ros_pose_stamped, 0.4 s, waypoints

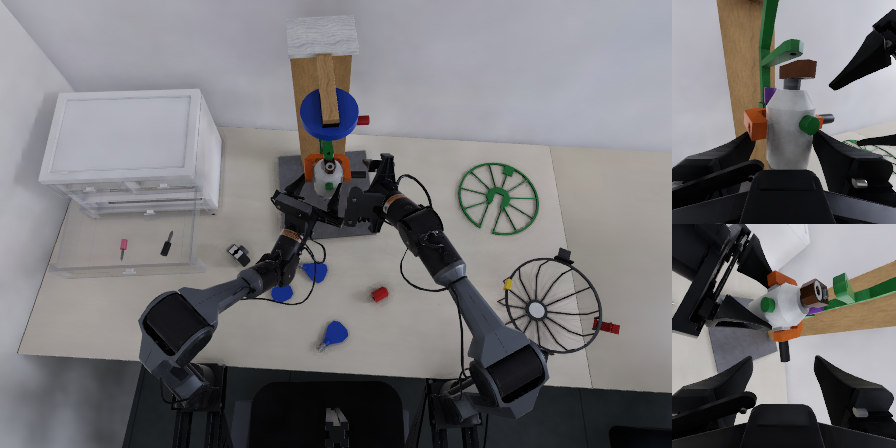R 412 -58 298, 70 39 -60, 68 -8 73, 80. L 424 36 262, 93 -36 5, -36 -93 2, 73. Camera -6 -3 1088, 37 0 -93, 6 -100 2
right_pose: {position: {x: 0.4124, y: -0.0580, z: 0.2979}, orientation: {x: 0.600, y: 0.665, z: 0.421, w: 0.143}}
right_gripper: {position: 0.0799}
left_pose: {position: {x: 0.4242, y: 0.0362, z: 0.2622}, orientation: {x: 0.679, y: -0.122, z: 0.711, w: 0.140}}
left_gripper: {position: 0.0734}

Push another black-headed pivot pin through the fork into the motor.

right_pose: {position: {x: 0.3894, y: -0.0660, z: 0.2686}, orientation: {x: 0.630, y: 0.565, z: 0.523, w: 0.100}}
right_gripper: {position: 0.0804}
left_pose: {position: {x: 0.3788, y: 0.0649, z: 0.2365}, orientation: {x: 0.724, y: -0.141, z: 0.664, w: 0.123}}
left_gripper: {position: 0.0419}
